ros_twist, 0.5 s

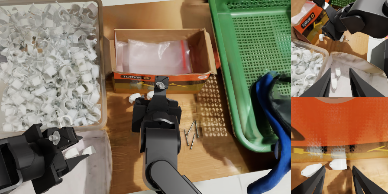R 573 -49 17, 71 -9 -70, -13 -99 -1, 48. L 456 116 136, 24 -71 -67, -95 -32 0, 32. Camera 373 56 709, 29 -12 -95, -10 -99 9

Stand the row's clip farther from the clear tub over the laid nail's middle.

right_twist: {linear: {x: 0.000, y: 0.002, z: 0.001}, angular: {x: 0.00, y: 0.00, z: 0.00}}
right_gripper: {position: 0.049}
left_twist: {linear: {x: 0.000, y: 0.000, z: 0.000}, angular: {x: 0.00, y: 0.00, z: 0.00}}
left_gripper: {position: 0.033}
